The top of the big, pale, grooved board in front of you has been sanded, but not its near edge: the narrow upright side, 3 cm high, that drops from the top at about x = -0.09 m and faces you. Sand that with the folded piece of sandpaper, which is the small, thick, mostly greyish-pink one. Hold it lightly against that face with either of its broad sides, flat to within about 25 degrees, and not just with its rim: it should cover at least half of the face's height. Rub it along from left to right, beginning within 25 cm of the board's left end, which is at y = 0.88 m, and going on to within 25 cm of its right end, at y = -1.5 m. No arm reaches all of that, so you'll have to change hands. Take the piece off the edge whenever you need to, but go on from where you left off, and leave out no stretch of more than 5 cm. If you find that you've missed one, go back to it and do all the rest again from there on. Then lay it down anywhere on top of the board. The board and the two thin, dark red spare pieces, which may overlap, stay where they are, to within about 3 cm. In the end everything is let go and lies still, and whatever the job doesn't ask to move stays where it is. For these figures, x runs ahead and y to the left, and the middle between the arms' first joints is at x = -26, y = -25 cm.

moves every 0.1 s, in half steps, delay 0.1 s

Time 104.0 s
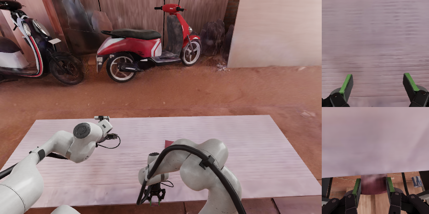C545 R501788308502580440600499502050e549634310 L423708383498588547600500504091e394629240

R538500540508494502490
R538500540508494502490
R538500542508494502490
R534500542508494502490
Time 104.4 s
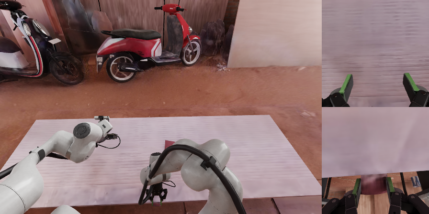C545 R504788308502580440600499502050e550633310 L423708383498588547600500504091e394629240

R528500542508494502490
R524502541508494502490
R520502541508494502490
R520502541508494502490
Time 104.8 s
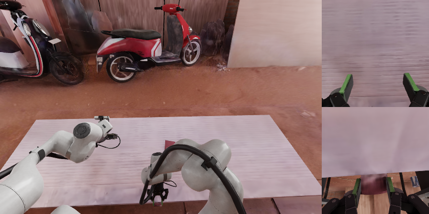C545 R506788308502580439600499502050e550633309 L423708383498588547600500504091e394629240

R520502541508494502490
R520502541508494502490
R520502541508494502490
R520502541508494502490
R534502542508494502490
R548504543508494502490
R570504544508494502490
R586504547508496502490
R594502547510496503490
R598500547510494503490
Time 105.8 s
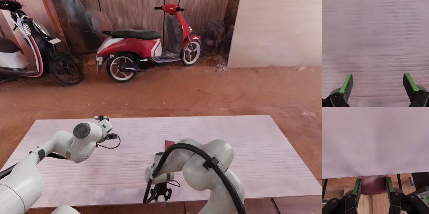C545 R513789309502579439600499502050e552632309 L423708383498588547600500504091e394629240

R596498547512494503490
R596498547512494503490
R594498547512494503490
R594498549512494503490
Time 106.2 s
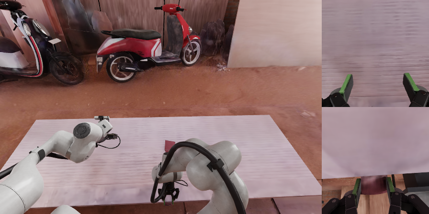C545 R525789309501579438600499501050e556630308 L423708383498588547600500504091e394629240

R594498549512494503490
R594500549512494501490
R592500549512494501490
R592500549512494503490
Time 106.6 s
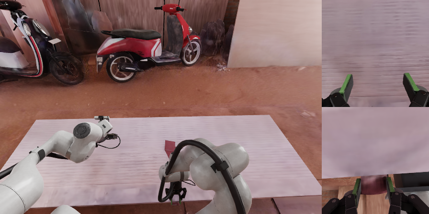C545 R537789310502579438600499502050e560629306 L423708383498588547600500504091e394629240

R592498549512494503490
R592498549512494503490
R593498551512494503490
R591500551512494503490
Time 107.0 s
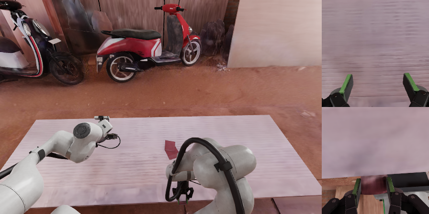C545 R548789310502578438600499502050e563628305 L423708383498588547600500504091e394629240

R591500551514494503490
R593500551514494501490
R593500551514494501490
R593500551514494501490
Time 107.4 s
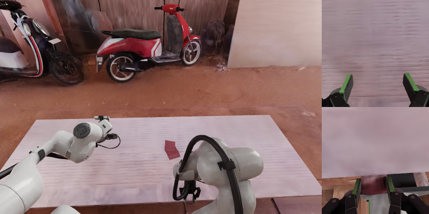C545 R560789310501578438600499501050e567628305 L423708383498588547600500504091e394629240

R593500551514494501490
R593500551514494501490
R595500553514492501490
R595500555514492501490
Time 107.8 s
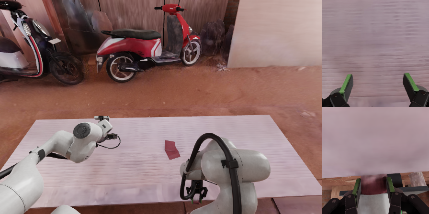C545 R571788311501578438600500501050e571627304 L423708383498588547600500504091e394629240

R597502557512492501490
R597502561512492501490
R599504559512492501490
R603506560512492499490
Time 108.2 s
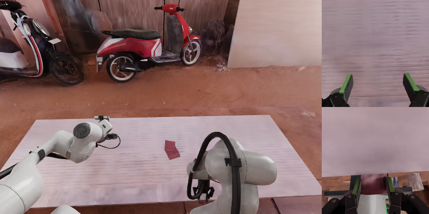C545 R582788311500579439600500500050e575627304 L423708383498588547600500504091e394629240

R605508558510492499490
R607510556510492499490
R609514556510492499490
R611516554508490498490
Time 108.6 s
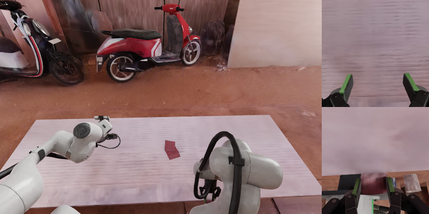C545 R592788312499580440600501500050e579627303 L423708383498588547600500504091e394629240

R613518554508490498490
R615518552506490496490
R617520552506490496490
R620520550506490496490
